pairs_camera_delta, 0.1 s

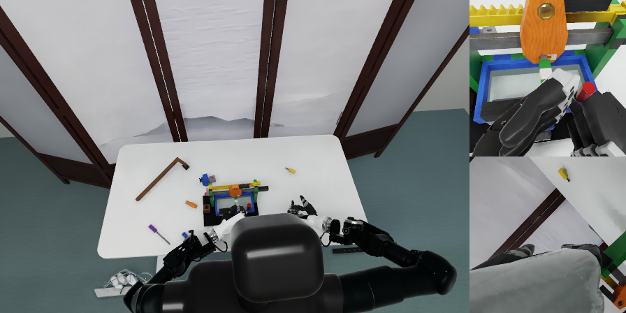R 252 173 1126, -8 -72 69, -69 54 48, 35, tips -18 137 187, -13 184 188, -25 143 149, -46 148 144, -68 151 138. L 8 214 1189, 7 -36 93, 100 -1 -8, 13, tips 45 123 188, 46 178 194, 49 130 148, 69 134 140, 89 138 129. Camera 1182, -1 -57 -82

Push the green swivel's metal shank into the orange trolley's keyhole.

R: position x=+0 y=+0 z=+0 rotation rx=+0.1 ry=-0.1 rz=+0.1 grip=+4 index index_x=+0 index_y=-1 index_z=+0 | L: position x=+0 y=-2 z=+0 rotation rx=-1.5 ry=-0.1 rz=+0.8 grip=-13 thumb thumb_x=+0 thumb_y=+0 thumb_z=+0 index index_x=+0 index_y=+0 index_z=+0 middle middle_x=+0 middle_y=+0 middle_z=+0
